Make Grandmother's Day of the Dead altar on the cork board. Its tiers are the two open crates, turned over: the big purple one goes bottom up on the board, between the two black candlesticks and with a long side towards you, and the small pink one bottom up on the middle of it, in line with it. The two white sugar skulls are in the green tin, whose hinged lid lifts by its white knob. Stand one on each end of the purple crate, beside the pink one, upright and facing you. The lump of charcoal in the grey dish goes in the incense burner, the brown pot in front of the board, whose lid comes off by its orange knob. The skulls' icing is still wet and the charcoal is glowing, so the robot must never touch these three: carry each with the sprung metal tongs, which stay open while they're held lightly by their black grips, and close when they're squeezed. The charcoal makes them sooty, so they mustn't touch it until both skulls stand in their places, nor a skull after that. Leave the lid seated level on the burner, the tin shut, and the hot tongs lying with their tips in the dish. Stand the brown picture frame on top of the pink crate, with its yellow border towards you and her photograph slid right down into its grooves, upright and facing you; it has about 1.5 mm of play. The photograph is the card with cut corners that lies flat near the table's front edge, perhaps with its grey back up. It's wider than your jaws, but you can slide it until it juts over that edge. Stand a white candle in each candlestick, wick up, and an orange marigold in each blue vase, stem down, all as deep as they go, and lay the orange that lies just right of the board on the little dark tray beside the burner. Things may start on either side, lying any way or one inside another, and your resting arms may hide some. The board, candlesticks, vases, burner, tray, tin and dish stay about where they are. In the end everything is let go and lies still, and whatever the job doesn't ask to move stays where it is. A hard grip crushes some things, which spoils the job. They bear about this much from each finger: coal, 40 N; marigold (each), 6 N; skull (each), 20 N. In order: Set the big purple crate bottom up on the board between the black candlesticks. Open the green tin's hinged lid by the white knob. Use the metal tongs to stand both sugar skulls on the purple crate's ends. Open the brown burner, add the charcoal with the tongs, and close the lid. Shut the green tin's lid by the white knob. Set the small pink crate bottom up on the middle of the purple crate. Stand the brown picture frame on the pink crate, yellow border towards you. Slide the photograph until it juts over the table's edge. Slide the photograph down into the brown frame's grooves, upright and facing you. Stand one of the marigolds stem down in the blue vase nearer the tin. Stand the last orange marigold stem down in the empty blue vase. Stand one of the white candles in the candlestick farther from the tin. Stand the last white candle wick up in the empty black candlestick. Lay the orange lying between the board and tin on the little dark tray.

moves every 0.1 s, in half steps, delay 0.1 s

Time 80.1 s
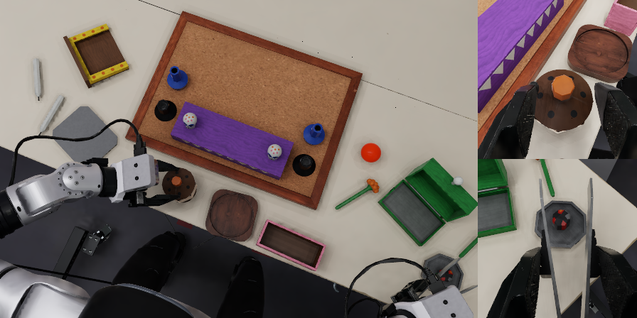C577 R584693236568565535548497413042e541661178 L473693283581557510514497401045e402648253

L505496502
L505496502
L505494502
hold
hold
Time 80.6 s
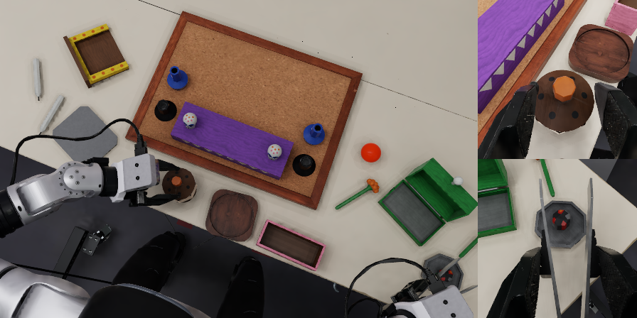C577 R584693236568565535548497413042e541661178 L473693283581557510514498401045e402648253

hold
L500500500500500500460
L500500500498500501460
L500500500500500500469
L499500498500500500484
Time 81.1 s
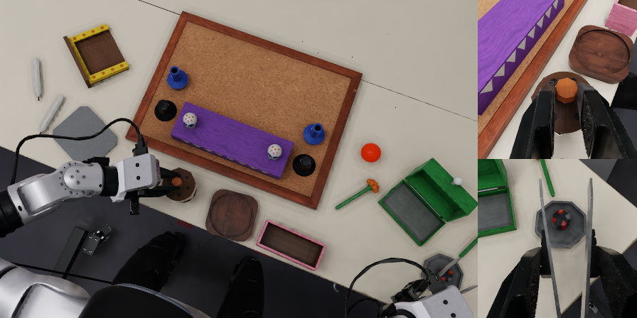C577 R584693236568565535548497413042e541661178 L473692283581557510513499401017e402648253

L497500499500500500484
L499500498500500500484
hold
hold
hold
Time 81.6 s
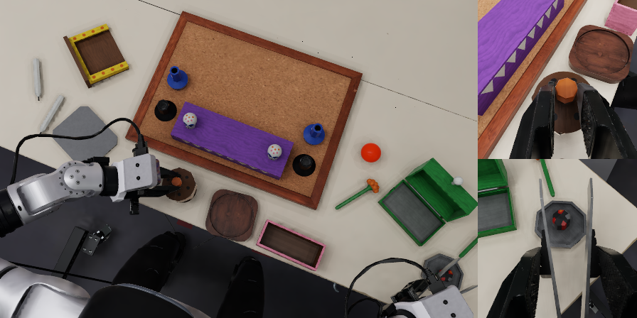C577 R584693236568565535548497413042e541662178 L473692283581558510513499401017e402648254

hold
hold
R494516500499504498490
R490530502501506497490
R494524500500506496495
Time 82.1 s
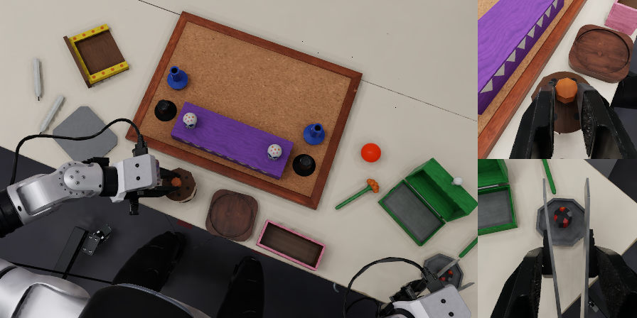C577 R583696237568565534547497412036e541663178 L473692283581558510513499401017e402648253

R496522502500504496500
R498520501
R498524501501504497500
R498516501
R500514500
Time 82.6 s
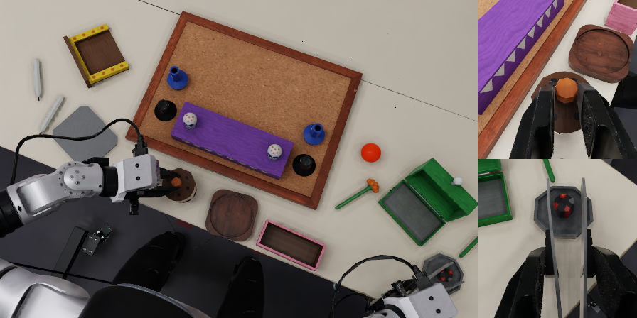C577 R582701237570564532545496411036e539667179 L473692283581558510513499401017e402648253

R500514500
R500516500
R500516500
R500514500
R501508502
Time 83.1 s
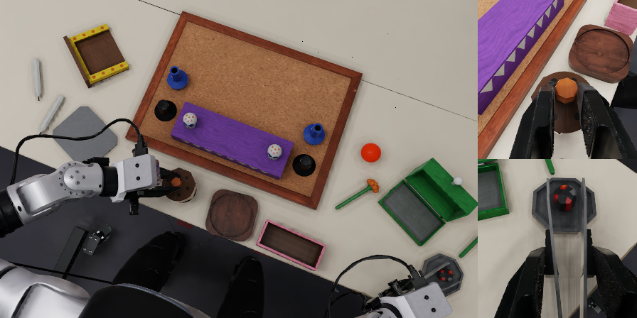C577 R582704236570564532545496411036e538668179 L473692283581558510513499401017e402648253

hold
hold
hold
R498498501502500499482
R498498501500500500482
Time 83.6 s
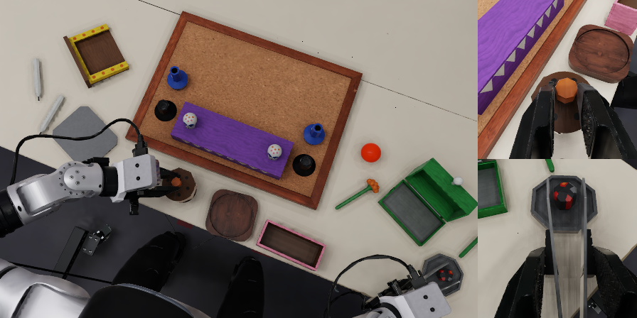C577 R582705237570563532545496411031e538668180 L473692283581558510513499401017e402648253

R498500501500500500487
R498500501500500500487
R498500501500500500487
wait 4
R498474501 L497470503
R498448501501498502490 L494440507500498500490
R488440507504490505490 L476432521497490499490
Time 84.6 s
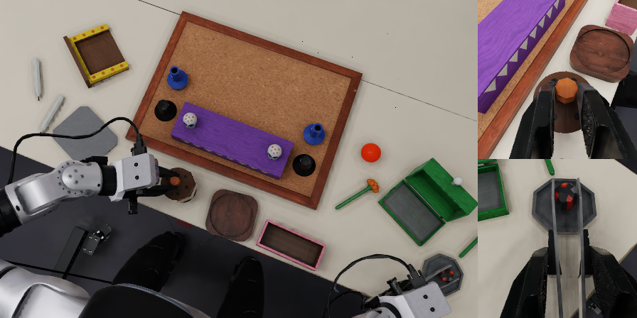C577 R582701237571563532545496411032e538667179 L472689284580559511514500401017e401644253

R478450509507484506490 L464438534498484494490
R482470508506488504490 L476454536503488492490
R479478511508484503490 L476452551511486489490
R471482514509480505490 L464462560512484493490
R471484514509478505490 L447486555504480500490
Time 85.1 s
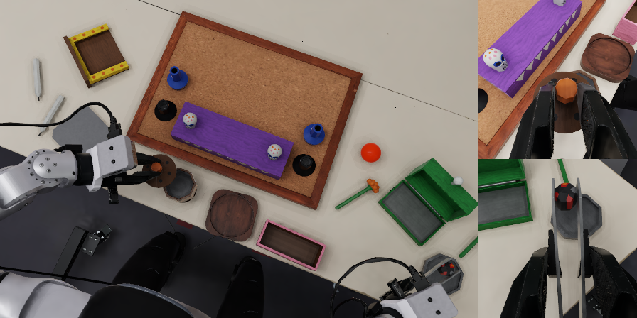C577 R578694239565563542553501415032e539663177 L465682289580557517523497403017e401635250

R468488518509476505490 L442502554506482504490
R466490518510474504490 L438514554505480502490
R462492518510472504490 L432522556503478501490
R478494509505482502490 L454516536503484501490
R478494509505482502490 L459520537503486501490
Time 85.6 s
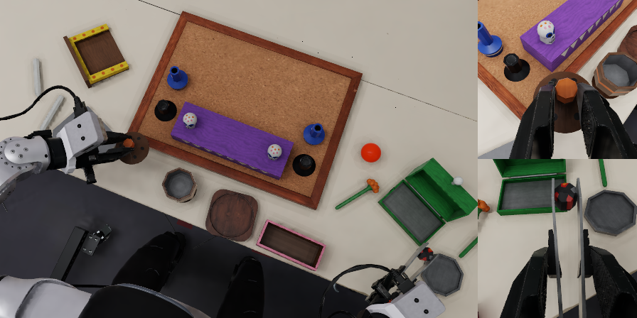C577 R571692243553562558568509427032e537661173 L452684299576558530538498408017e399640247

R472496512508478503490 L456530540504486498490
R467494514509474505490 L443542550503482501490
R478496509505482502490 L459534532501486502490
R469494513507476501490 L478518516499494503490
R456494518510466502490 L493502505
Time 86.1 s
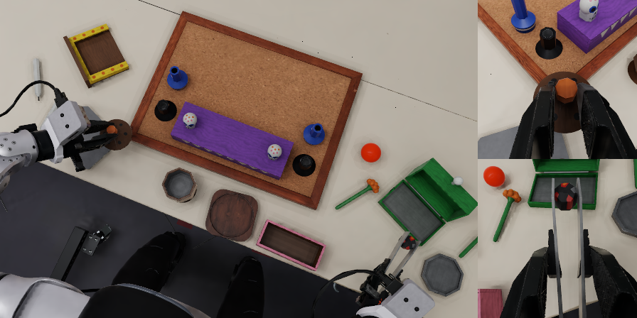C577 R564691246542559569579515440031e535660171 L443690306572558538548499412017e399644248

R446494520510458504490 L499494507
R443494524510456504490 L500494506
R442494522510456502490 L500494506
R440494523507454501490 L502494506
R438496522507454501490 L502496504
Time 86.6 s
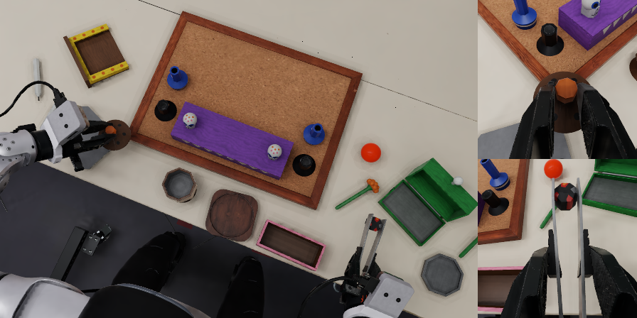C577 R553689251516553583593520469031e535659171 L443691307572558538548499412017e399644248

R438494524507454501490
R438494524507456501490
R438494524506454500490
R439496521506456498490
R439498521503456497490
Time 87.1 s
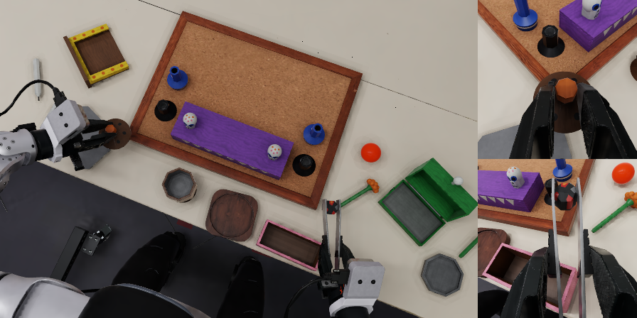C577 R539687257486549586598520504031e539658174 L443690307572558539548499412017e399644248

R439498521500456496490
R439498519500456496490
R440502518498456494490
R440504516497458493490
R438504517494458492490
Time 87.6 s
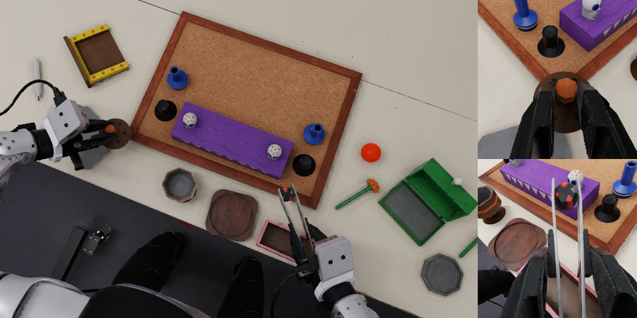C577 R525684264460547578591512539031e547657183 L443690307572558539548499412017e399644248

R437506515492458490490
R437506515490458487490
R441510514488460486490
R440514512485462485490
R440514512482464484490
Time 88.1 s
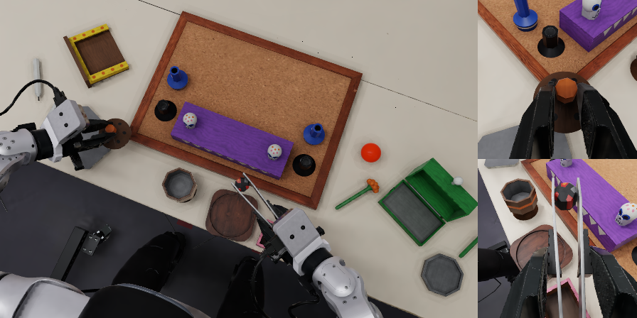C577 R509681270441554560572501570031e553657204 L443690307572558539548499412017e399644248

R440514512481464480490
R443514513481466475490
R446516512481468475490
R455514512482474477490
R468512511485482480490
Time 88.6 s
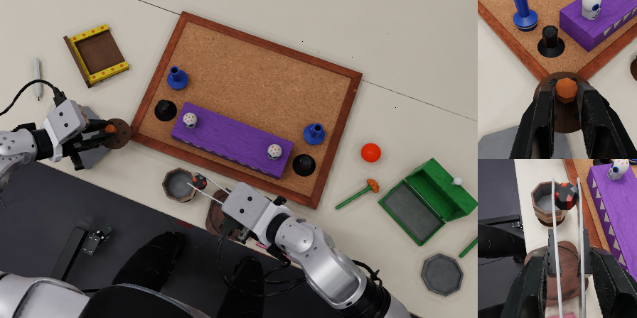C577 R495681274437567539551497586031e551656225 L443690307572558539548499412017e399644248

R487508510490492487490
R490506508494494490490
R488500512494492492490
R482496514496492491490
R486496514496494491490
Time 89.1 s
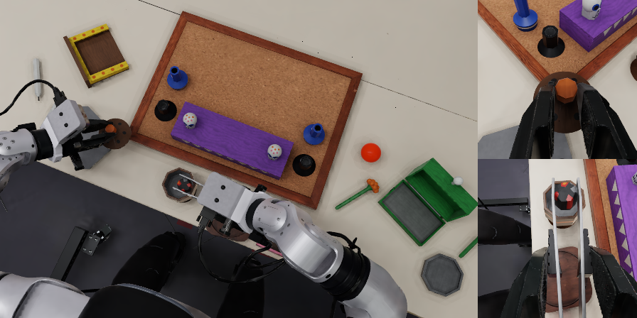C577 R489682276440575528540498592031e546653237 L443690307572558539548499412017e399644248

R489498511497496493490
R489496511497496493490
R488496512497494493490e488474522
R490494513498494494490e489472520
R492496508
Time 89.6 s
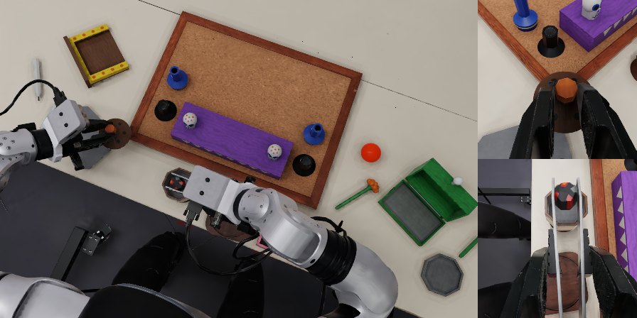C577 R486682277444579524535497593031e543650241 L443690307572558539548499412017e399644248

R495496504
R495492504
R498492505
R498490505
R498490505
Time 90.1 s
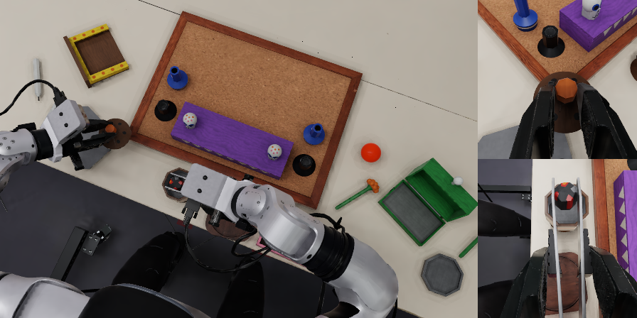C577 R486683277444580522534498594031e543649242 L443690307572558539548499412017e399644248

R497494503
R499496503
R499496503
R499496503
hold
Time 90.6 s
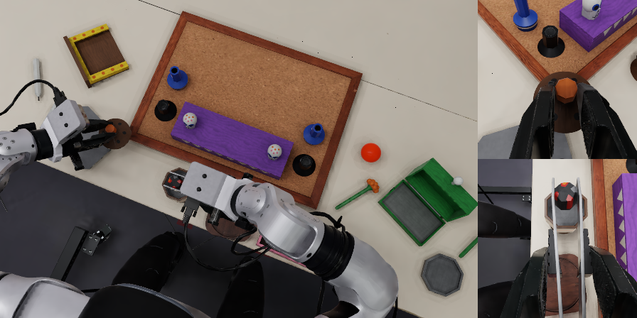C577 R486682278444580522535498594031e542648242 L443690307572558539548499412017e399644248

hold
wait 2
R503514501
R503524501501500497490
R503532503
R503528503
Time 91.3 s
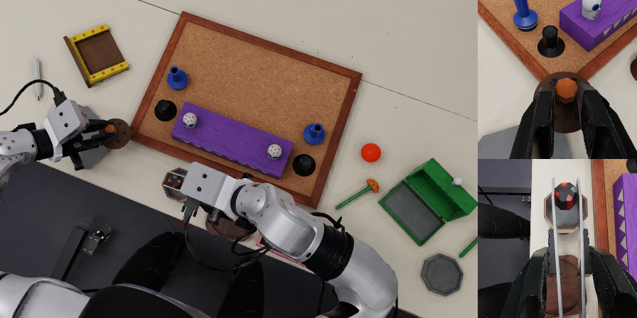C577 R486684278444580522535498594031e543649242 L443690307572558539548499412017e399644248

R503524501
R503522501
R503522501
R503522501
R502522499
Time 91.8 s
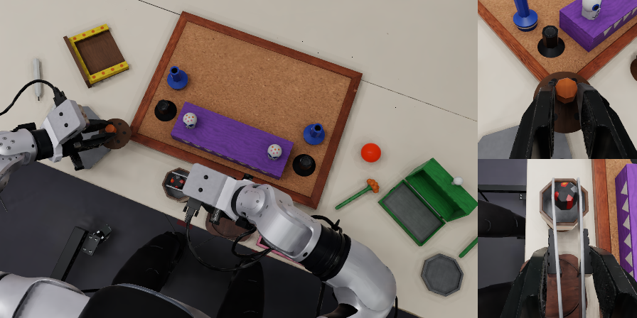C577 R486688279444580523535497594031e543651241 L443690307572558539548499412017e399644248

R502516499
R502510499
R501506497
R501506497
R501506497
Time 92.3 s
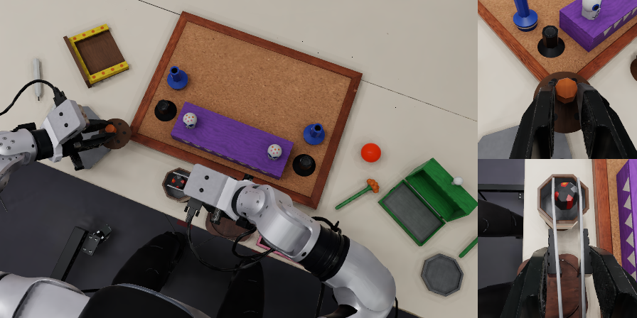C577 R486690279444580523535497594031e543652241 L443690307572558539548499412017e399644248

R501506497
R501504497
hold
hold
R500502500500500500514
R500500500500500500506
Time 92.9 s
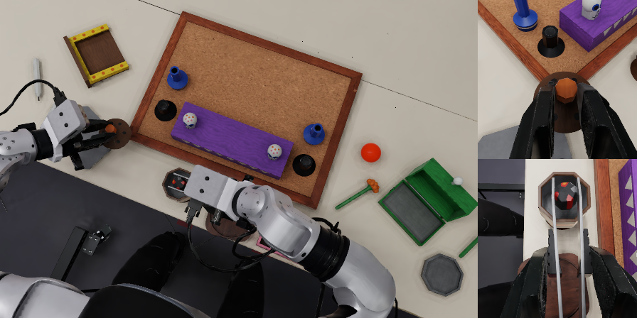C577 R486690278444580523535497594033e543652241 L443690307572558539548499412017e399644248

hold
R500500500500500500495
hold
hold
hold
R500500500500500500507
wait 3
R500480500 L523496482500508500490
R502462499 L547492463500516500490
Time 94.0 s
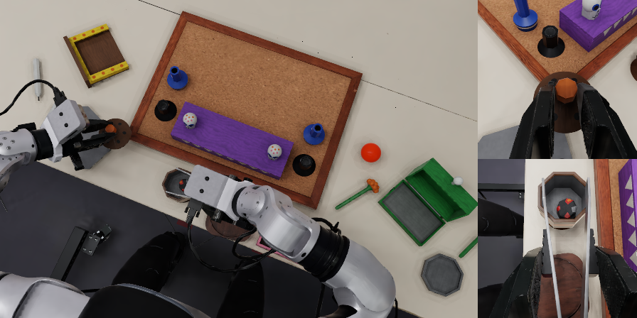C577 R486690278444580523535497594040e543652241 L443690307572558538547499412017e399644248

R502454499 L551492457500516500490
R508460499503508503500 L554494454500516500490
R517464499507512506500 L557494450500518500490
R517468499508514508500 L552494454498518501490
R522472500510516509500 L552498452496518502490
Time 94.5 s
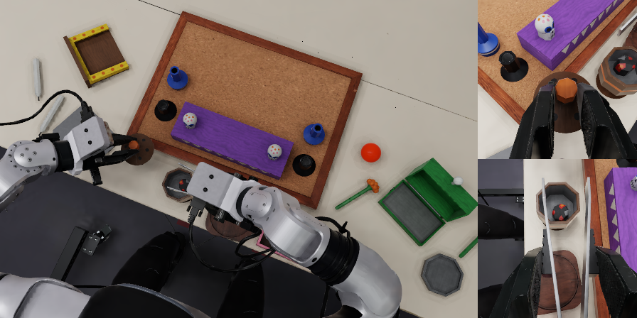C577 R489682279444578529540495591040e545650239 L457687297578557527533500406017e399642248

R526474500511520511500 L556496448496518502490
R529478501511520511500 L553498450496518500490
R529478501514522512500 L555498449496518500490
R533480501516524513500e529506449 L556498448496518500490
R530482500515522511500e525504451 L552500448494516500490
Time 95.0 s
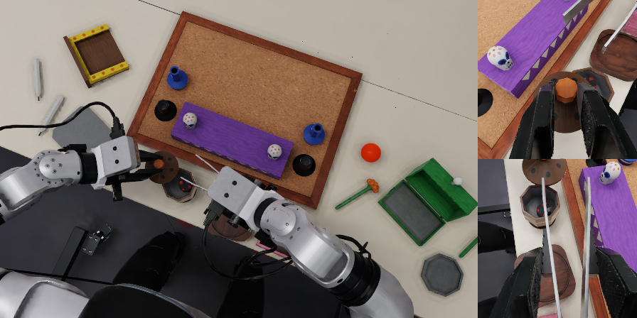C577 R495678279445572543554492584040e549652232 L468685289581557518520502402017e400642251

R531480502519524514500 L528508462492508501490
R534482499521530519500 L509510479494502502490
R545480499526536520500 L501508491
R543476499527536519500 L500504496
R543476499528534516500 L498506496
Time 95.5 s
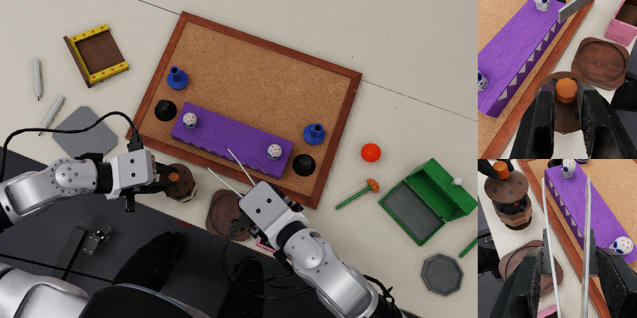C577 R505677277451559564574489567040e554656217 L473685284581557513514501401017e401643253

R544478501528536516500 L498504496
R548478502530538516500 L500504496
R548478502530538516500 L501502497
R551480498530538514500 L499502498
R550482496529538512500
